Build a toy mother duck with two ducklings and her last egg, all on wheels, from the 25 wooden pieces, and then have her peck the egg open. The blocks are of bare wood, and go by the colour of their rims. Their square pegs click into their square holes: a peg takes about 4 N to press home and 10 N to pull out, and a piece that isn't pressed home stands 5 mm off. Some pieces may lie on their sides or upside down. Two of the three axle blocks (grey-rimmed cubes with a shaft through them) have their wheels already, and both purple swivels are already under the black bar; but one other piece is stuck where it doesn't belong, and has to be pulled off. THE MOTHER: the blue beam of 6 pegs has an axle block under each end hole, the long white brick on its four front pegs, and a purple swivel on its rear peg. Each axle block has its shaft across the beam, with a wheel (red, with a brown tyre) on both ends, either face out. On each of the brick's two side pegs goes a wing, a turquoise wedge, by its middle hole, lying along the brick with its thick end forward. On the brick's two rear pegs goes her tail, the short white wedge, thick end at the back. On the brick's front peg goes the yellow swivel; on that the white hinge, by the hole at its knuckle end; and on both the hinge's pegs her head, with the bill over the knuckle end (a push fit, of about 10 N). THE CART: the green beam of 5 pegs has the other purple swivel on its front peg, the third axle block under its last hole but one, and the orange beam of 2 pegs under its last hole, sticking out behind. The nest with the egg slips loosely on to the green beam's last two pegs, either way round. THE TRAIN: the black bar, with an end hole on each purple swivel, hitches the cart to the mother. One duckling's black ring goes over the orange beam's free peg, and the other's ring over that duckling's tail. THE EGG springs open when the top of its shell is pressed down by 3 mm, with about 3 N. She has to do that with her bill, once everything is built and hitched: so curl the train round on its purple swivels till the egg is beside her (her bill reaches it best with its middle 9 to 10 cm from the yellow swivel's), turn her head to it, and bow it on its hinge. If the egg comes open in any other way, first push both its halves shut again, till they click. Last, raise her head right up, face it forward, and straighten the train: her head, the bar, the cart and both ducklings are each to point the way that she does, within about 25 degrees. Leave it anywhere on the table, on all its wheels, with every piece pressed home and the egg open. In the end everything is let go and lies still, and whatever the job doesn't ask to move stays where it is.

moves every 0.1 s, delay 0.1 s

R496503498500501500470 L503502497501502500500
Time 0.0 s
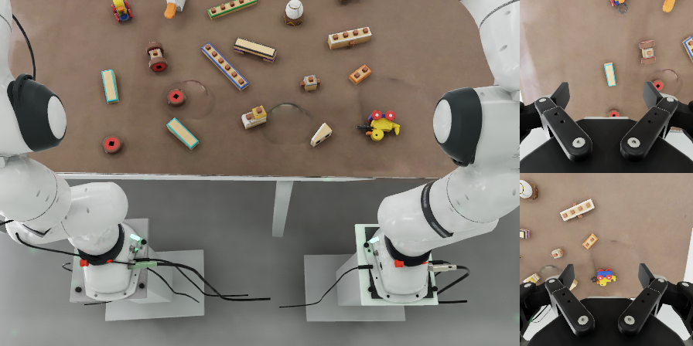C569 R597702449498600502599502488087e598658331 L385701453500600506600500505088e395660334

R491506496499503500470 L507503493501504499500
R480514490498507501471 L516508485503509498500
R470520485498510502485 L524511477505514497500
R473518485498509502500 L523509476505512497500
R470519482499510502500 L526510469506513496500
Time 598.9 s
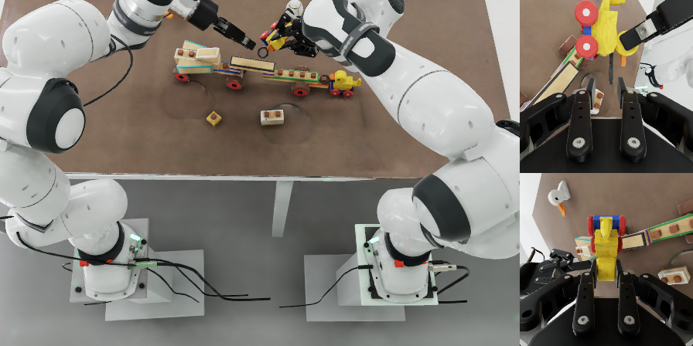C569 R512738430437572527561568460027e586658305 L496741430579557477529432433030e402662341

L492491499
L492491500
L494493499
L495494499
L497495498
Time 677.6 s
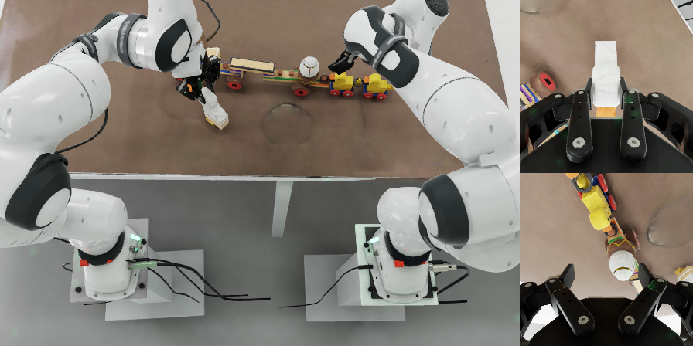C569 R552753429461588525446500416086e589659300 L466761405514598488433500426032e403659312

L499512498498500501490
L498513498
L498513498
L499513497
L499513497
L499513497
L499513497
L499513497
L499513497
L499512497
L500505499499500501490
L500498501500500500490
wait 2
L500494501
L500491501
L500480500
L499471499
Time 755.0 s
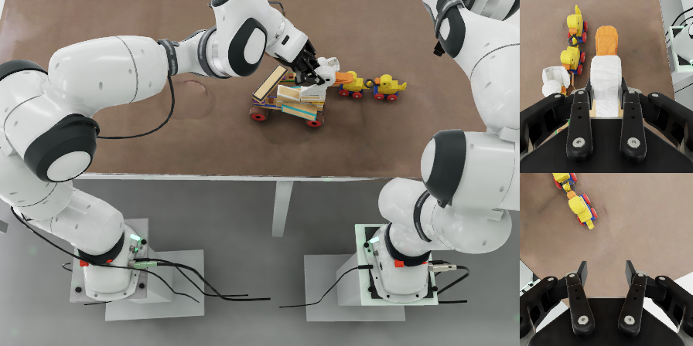C569 R617738427499600501555500583056e591657310 L540742407563577495494498400032e413662335

L481505500502506501490
L484505500502503501490
L485505500
L485505501
L485505501
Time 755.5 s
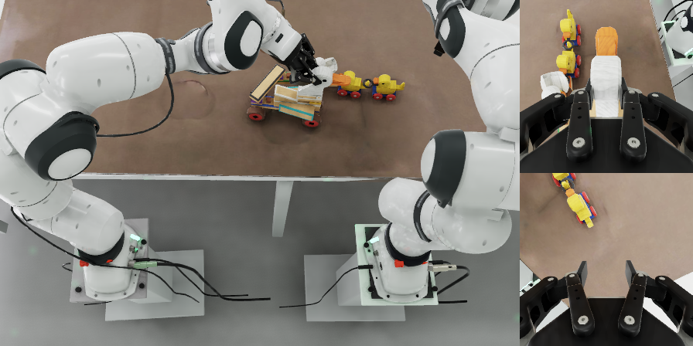C569 R617738427499600501555500583056e591657310 L538742407564577491487499401032e412662336

L485505501
L486505501
L487505501
L488505500
L490505500
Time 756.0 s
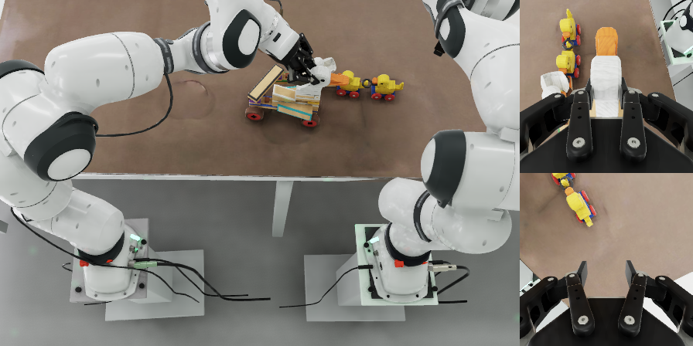C569 R617738427499600501555500583056e591657310 L537742407564577491486499401032e412662335

L491505500
L492505500
L494505500
L494505500
L495505500
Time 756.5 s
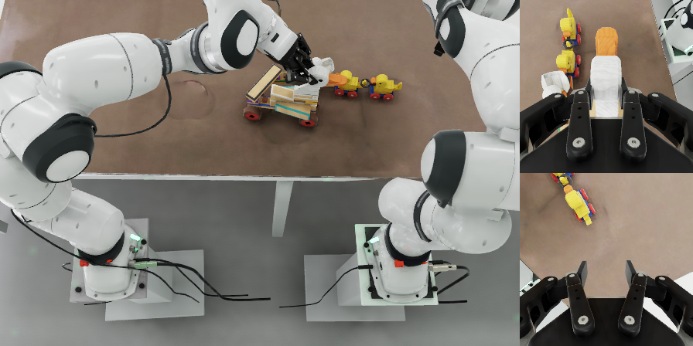C569 R617738427499600501555500583056e591657310 L536742408563577491486500401032e412662335

L495505500
L498502500
L502499499500500500490
R494498499499500499500 L502499499
R489495498
R476489497499498497500 L502499500500500500524
R465483496499496495500 L502499500500500500524
R467484496499496495500 L502499500500500500524
R464481496499496495500 L500497501500500500516
R463479497498496495500 L499494502
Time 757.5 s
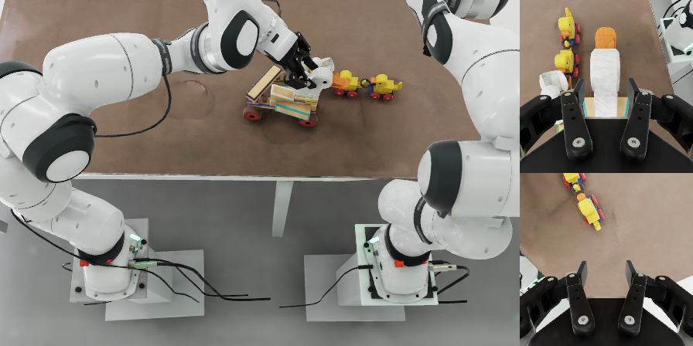C569 R608735425503600499552499585056e589658307 L536742407563577491486499401055e412662335

R460478497498496495500 L497491502
R456478498498495494500 L492485503
R454479498498495494500 L487479504
R454480498498495494500 L483473505
R454483498498495494500 L478470505
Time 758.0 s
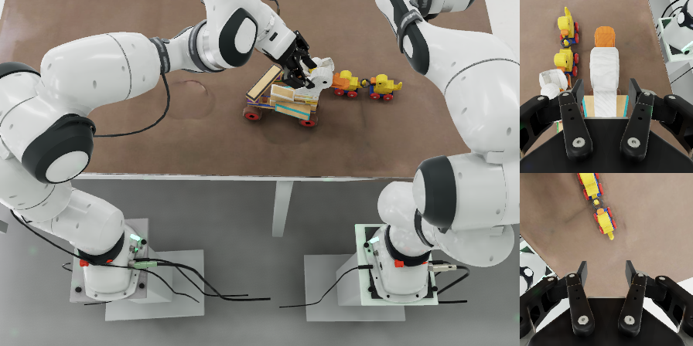C569 R593729422510599497547497588056e587658304 L534741407563577490486498401057e411662334

R453486498498494494500 L474469505
R453488498497494494500 L472470504
R451490499497494494500 L466476504502499500500
R450491500497494495500 L461482504502499501500
R449493502497494495500 L457488503
